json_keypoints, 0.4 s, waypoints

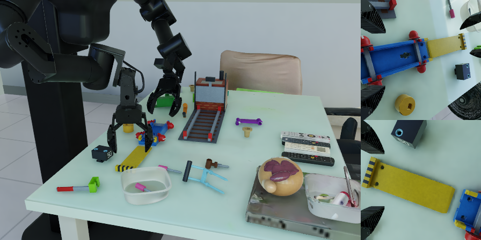R 214 -211 51, 0 -4 -100, 93 35 -1, 90. L 208 96 66, -10 -65 -75, -98 21 -5, 90. Camera 648 -1114 556, -26 89 -37, 96 28 0
{"right": {"points": [213.9, -206.7, 171.1, 162.4, -230.5, 51.9, 265.0, -191.6, 50.4]}, "left": {"points": [219.6, 173.5, 156.8, 154.1, 107.4, 63.2, 261.2, 84.1, 69.2]}}

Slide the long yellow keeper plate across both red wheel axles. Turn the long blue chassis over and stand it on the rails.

{"right": {"points": [214.0, -252.7, 171.1, 158.6, -261.7, 51.6, 268.1, -252.8, 50.8]}, "left": {"points": [200.4, 174.2, 144.9, 148.1, 87.7, 60.0, 258.0, 91.6, 59.5]}}
